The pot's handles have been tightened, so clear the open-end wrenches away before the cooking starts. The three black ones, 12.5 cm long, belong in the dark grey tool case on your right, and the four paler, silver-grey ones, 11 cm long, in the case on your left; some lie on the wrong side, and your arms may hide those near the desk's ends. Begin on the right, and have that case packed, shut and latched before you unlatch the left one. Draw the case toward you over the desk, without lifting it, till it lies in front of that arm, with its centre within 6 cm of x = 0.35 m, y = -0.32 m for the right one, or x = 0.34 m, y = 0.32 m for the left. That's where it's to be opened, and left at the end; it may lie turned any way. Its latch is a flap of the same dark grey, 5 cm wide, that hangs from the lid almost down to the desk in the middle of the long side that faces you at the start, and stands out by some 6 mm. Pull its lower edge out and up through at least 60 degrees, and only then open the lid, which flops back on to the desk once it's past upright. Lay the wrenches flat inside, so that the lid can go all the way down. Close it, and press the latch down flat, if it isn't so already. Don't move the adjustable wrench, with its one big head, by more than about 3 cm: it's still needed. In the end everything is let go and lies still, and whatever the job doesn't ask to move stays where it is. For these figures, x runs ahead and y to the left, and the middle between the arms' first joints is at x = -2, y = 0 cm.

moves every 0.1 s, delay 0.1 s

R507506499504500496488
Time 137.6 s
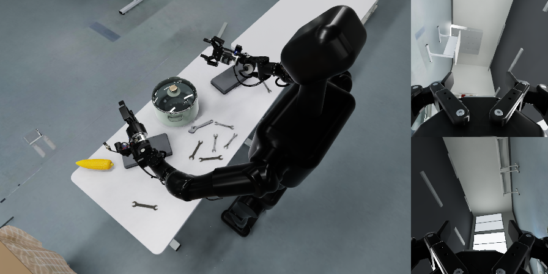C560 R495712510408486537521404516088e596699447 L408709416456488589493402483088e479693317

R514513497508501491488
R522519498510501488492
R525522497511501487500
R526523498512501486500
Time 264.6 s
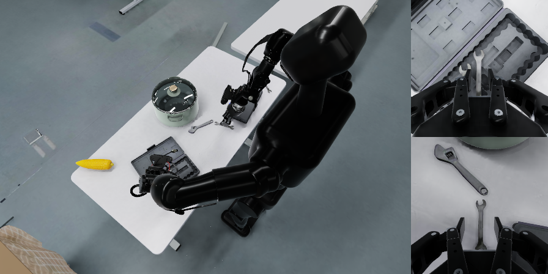C560 R521767431463592512466499406049e572657445 L453773360507591541598500482032e471664302

L500483500
L498482500
L499490500
L499492499
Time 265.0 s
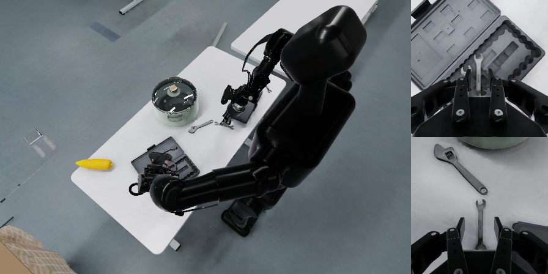C560 R521768431463592512466499406049e572657445 L453768360507591541598500482032e472660300

Re496497496 L500492498
Re495497495 L499491499
L500492499
L499493499
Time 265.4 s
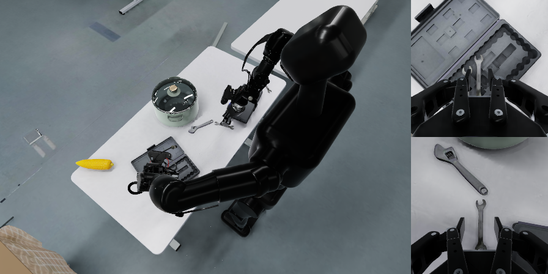C560 R521768431463592512466499406049e571656444 L453765360507591541598500482032e472658299

L499493498
L500493498
L500496499
hold
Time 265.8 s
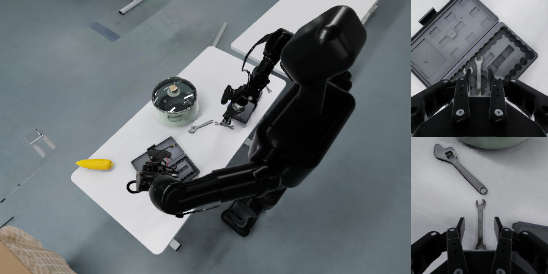C560 R521768431463592512466499406049e571656444 L453762360507591542598500482032e472656298

hold
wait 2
R500512500
R500524500
R502526499
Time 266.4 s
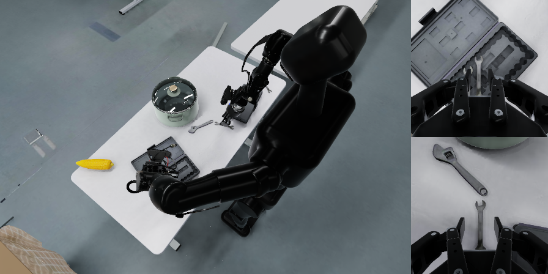C560 R520770432462592512466499406049e570658444 L453762360507591541598500482032e472656298

R502521499
R501514499
R502510499
R501505499500500500460
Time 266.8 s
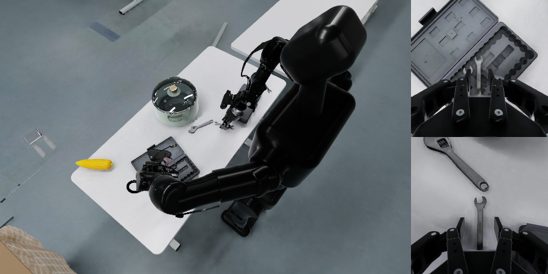C560 R521777432463592512466499406049e569664443 L453762360507591541598500482032e472656298

R501502500500500500460
R500501500500500500464
R500501500500500500480
R500501501500500500480
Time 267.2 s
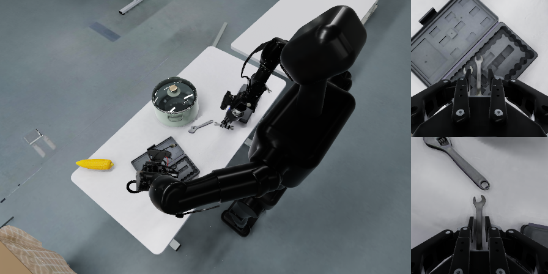C560 R521778431463592512466499406020e569664443 L453762360507591541598500482032e472656298

R501501500500500500480
R501488500
R501476500
R496467502
R497466503
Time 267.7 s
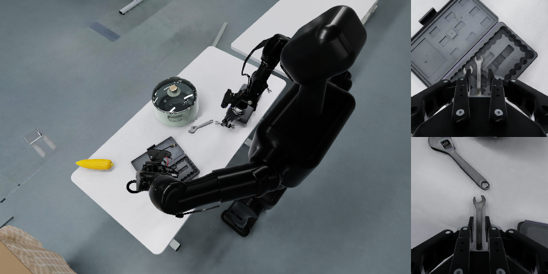C560 R522773431463592511467498406020e570660443 L453762360507591541598500482032e472656298

R497479503
R497491502
R499498500
R499498500
